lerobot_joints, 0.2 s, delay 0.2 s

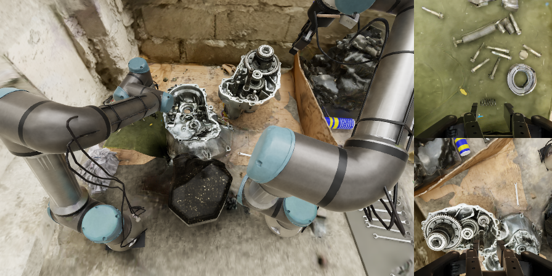R joints 61 -97 75 -69 -75 -88, 462 -347 471, 13 22 -97, -86 51 0, 31. L joints 64 -70 109 -128 -90 76, 551 212 49, 0 0 -100, 98 -20 0, 43. Camera -135 -19 986, 48 -2 -88, -7 -100 -2
{"right_j1.pos": 61.5, "right_j2.pos": -97.2, "right_j3.pos": 75.0, "right_j4.pos": -68.6, "right_j5.pos": -74.8, "right_j6.pos": -87.8, "right_grip.pos": 35, "left_j1.pos": 64.0, "left_j2.pos": -70.4, "left_j3.pos": 108.9, "left_j4.pos": -128.2, "left_j5.pos": -89.9, "left_j6.pos": 76.0, "left_grip.pos": 49}

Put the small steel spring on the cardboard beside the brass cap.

{"right_j1.pos": 61.5, "right_j2.pos": -97.2, "right_j3.pos": 75.0, "right_j4.pos": -68.6, "right_j5.pos": -74.8, "right_j6.pos": -87.8, "right_grip.pos": 35, "left_j1.pos": 64.4, "left_j2.pos": -67.8, "left_j3.pos": 110.5, "left_j4.pos": -132.3, "left_j5.pos": -89.9, "left_j6.pos": 76.4, "left_grip.pos": 49}
